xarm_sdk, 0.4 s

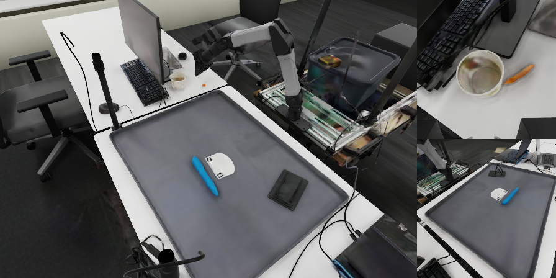R 282 -439 96, 49 -54 -69, -85 -48 -22, 25. Camera 861 540 799, -38 -57 -73, -84 54 2
arm.set_servo_cartesian([281.8, -439.4, 95.5, -162.1, -43.8, -73.1])
arm.set_gripper_position(290)

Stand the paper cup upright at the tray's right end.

arm.set_servo_cartesian([271.6, -462.5, 98.0, -168.9, -45.2, -68.7])
arm.set_gripper_position(294)
